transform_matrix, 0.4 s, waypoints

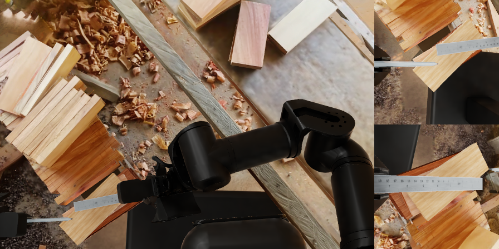R 203 155 -63, -4 48 -88, 100 8 0, 24. L 165 452 -2, -3 -34 -94, -100 9 0, 8. Camera 169 54 991, 19 -2 -98, -11 -99 0
right matrix: -0.074 0.997 -0.039 0.203 0.876 0.083 0.475 0.155 0.477 0.001 -0.879 -0.063; gripper: 0.024
left matrix: -0.083 -0.996 -0.027 0.165 -0.936 0.087 -0.341 0.452 0.342 -0.003 -0.940 -0.002; gripper: 0.008

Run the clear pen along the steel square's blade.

right matrix: -0.075 0.996 -0.039 0.213 0.874 0.084 0.478 0.136 0.480 0.001 -0.878 -0.056; gripper: 0.000
left matrix: -0.083 -0.996 -0.028 0.165 -0.936 0.087 -0.340 0.453 0.341 -0.002 -0.940 -0.002; gripper: 0.000
